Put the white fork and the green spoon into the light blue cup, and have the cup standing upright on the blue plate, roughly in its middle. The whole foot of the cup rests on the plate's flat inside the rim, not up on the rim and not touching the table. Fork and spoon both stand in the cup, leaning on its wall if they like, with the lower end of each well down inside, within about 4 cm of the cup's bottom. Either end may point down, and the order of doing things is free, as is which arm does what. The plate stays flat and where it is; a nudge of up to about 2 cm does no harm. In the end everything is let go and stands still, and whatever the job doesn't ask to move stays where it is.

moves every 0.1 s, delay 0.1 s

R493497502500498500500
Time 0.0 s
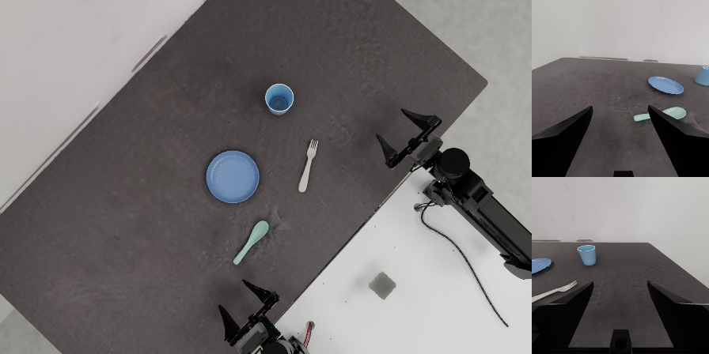C586 R582743301433523571572497569088 L480749188433525569571496570088

R486493503500497500500
R469484506500493500500
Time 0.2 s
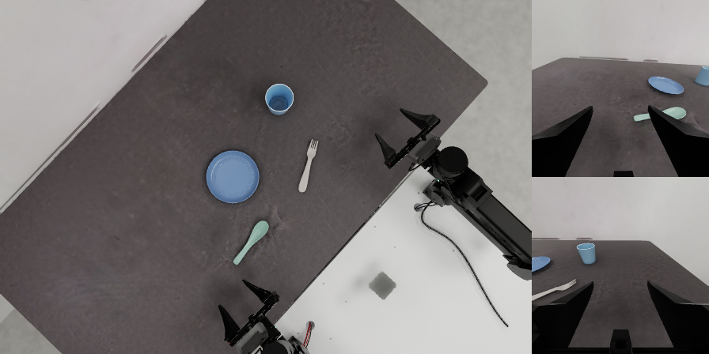C586 R581744301433525570571497570088 L480749188433525569571496570088

R456478510499491499500
R443479513497490498500
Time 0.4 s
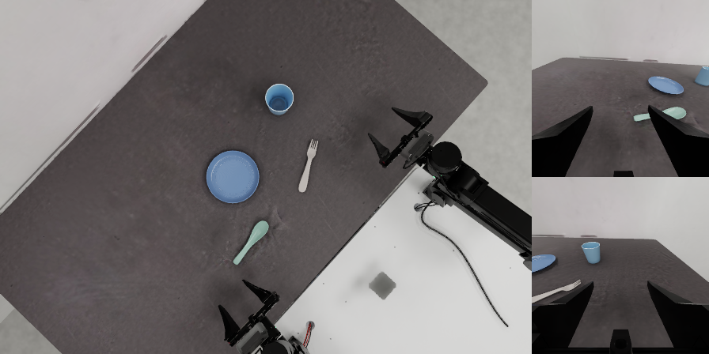C586 R574743302430530565567497574088 L480749188433525569571495570088

R436483514495489496500
R431492514493490493500
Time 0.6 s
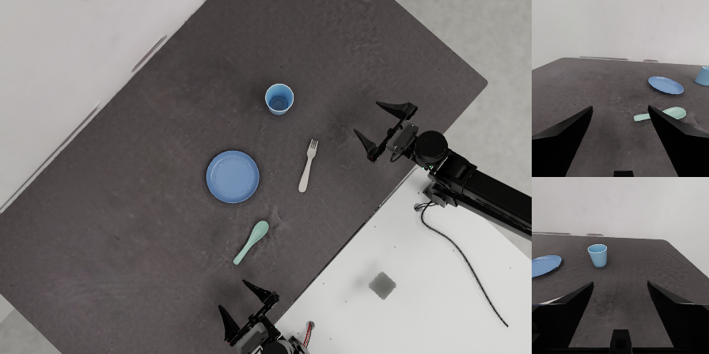C586 R563741305427535559562497579088 L480749188433525569571495570088

R430499514492490491500
R431507513491492490500
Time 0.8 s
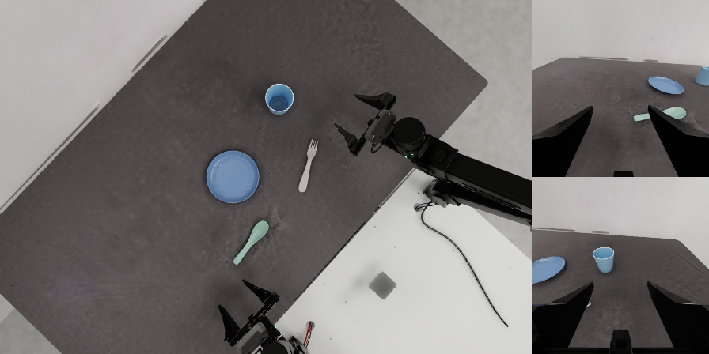C586 R550739308426541552557498582088 L480749188433525569571495570088

R432513513491493489500
R443519511493495491500
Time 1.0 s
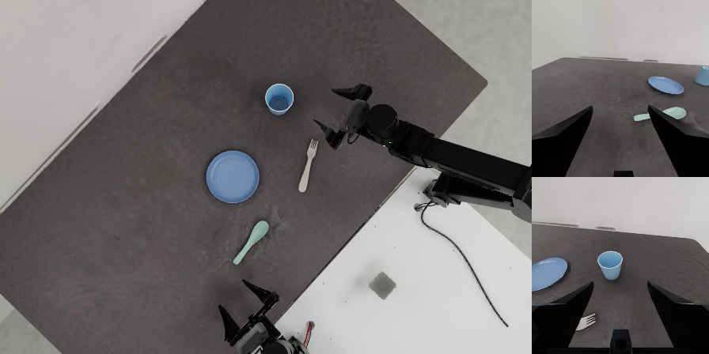C586 R536741311426549546552498585088 L480749188433525569571495570088

R453522510495496493500
R470520507497498496500
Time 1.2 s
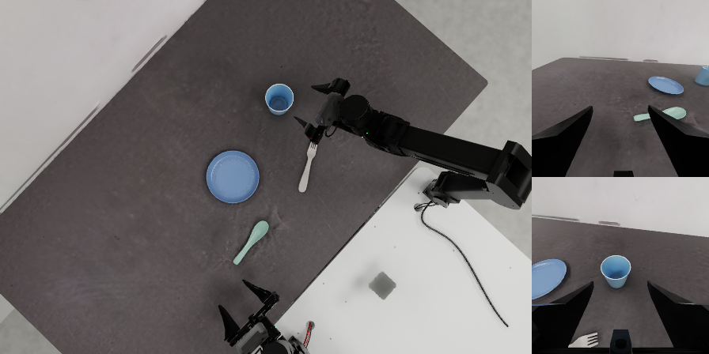C586 R525744314428555542549499587088 L480749188433525569571495570088

R482515505
R492508502
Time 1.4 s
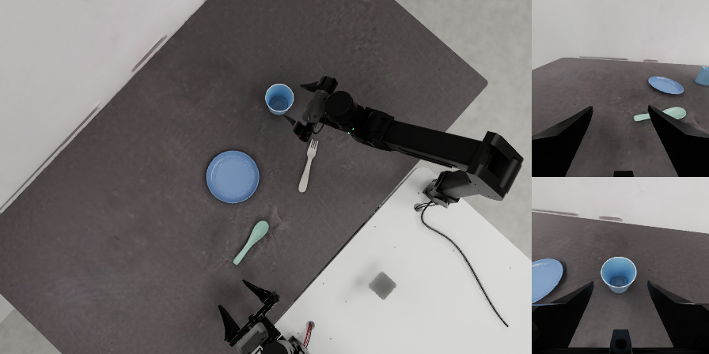C586 R520748315429558540548499588088 L480749188433525569571495570088

R495502501
R497500500
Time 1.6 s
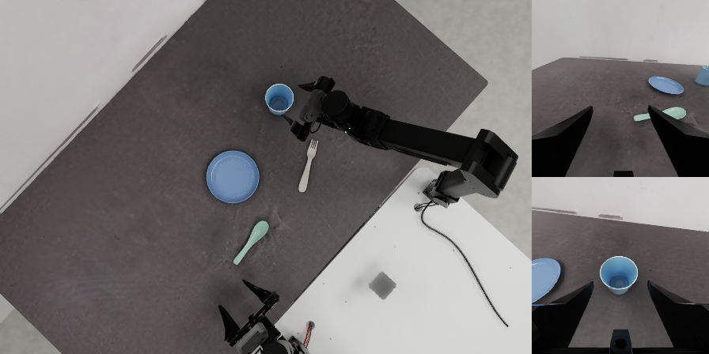C586 R519749315429558540548499588088 L480749188433525569571495570088

R497501500
R497501499
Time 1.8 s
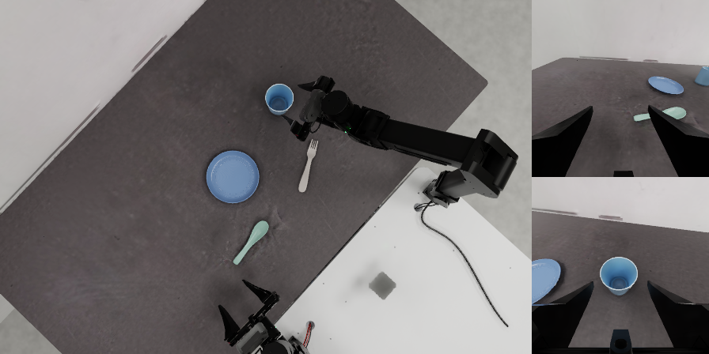C586 R519749316429557540548499588088 L480749188433525569571495570088

R498501499
hold
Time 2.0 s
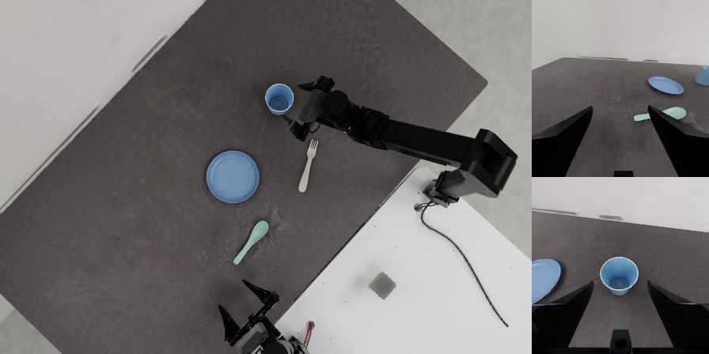C586 R519749315428557540548499588088 L480749188433525569571495570088

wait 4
R497506501
R495512502
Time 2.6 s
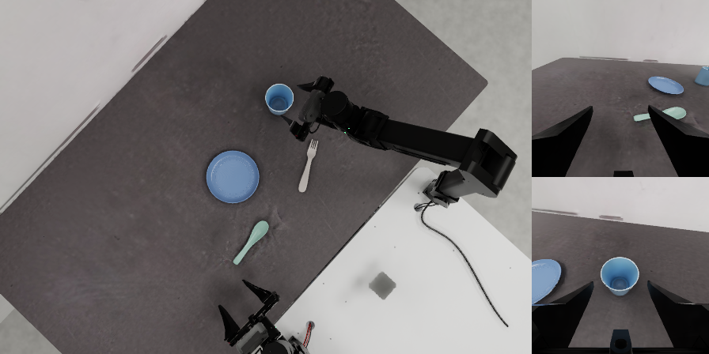C586 R518749315428557540548500588088 L480749188433525569571495570088

R490519505
R486521507
